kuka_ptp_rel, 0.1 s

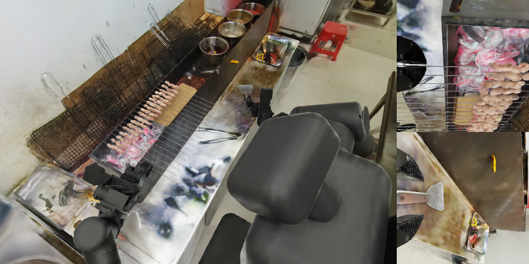R joints 32 -30 -15 -90 -55 -12 -39, 263 -688 118, 46 -80 -39, -86 -50 0, 50. L joints -33 27 -36 -96 130 46 55, 443 -42 257, 21 -70 -69, 0 -70 71, 3. Camera 102 188 1025, 28 -49 -82, -87 -50 0

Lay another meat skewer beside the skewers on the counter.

R: GRIP(49.8)
L: PTP_REL {A1 -0.16, A2 0.08, A3 0.15, A4 -0.15, A5 0.26, A6 0.01, A7 0.21}
L: GRIP(0.0)
